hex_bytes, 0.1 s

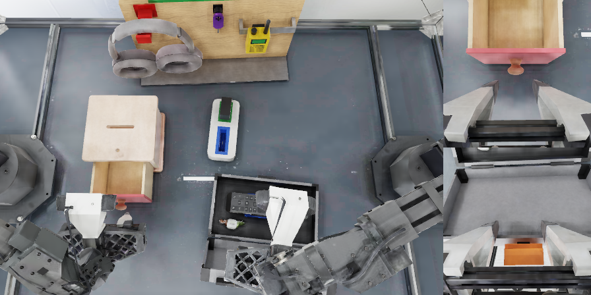R 86 630 -26, -1 100 0, 99 1 -12, 52. L -209 701 64, 0 82 58, 100 0 0, 42. Camera 792, 1 96 30, 100 -1 0

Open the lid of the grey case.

8247FD7F18098047FB29080080080080080080052D
